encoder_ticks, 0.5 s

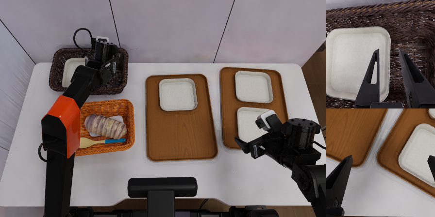R joints 3 67 -59 36 17 -17, 246 -273 184, 65 30 -69, 42 -91 0, 93. L joints -19 130 -123 34 29 -5, 553 231 133, 73 24 -64, 9 -96 -27, 25. Camera -1 3 860, 44 -1 -90, -1 -100 1
2077,2805,1381,2456,2238,1859,93,1834,3530,654,2433,2374,1994,25

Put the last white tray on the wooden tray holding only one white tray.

2077,2805,1381,2456,2238,1859,94,1843,3520,705,2392,2371,2006,26
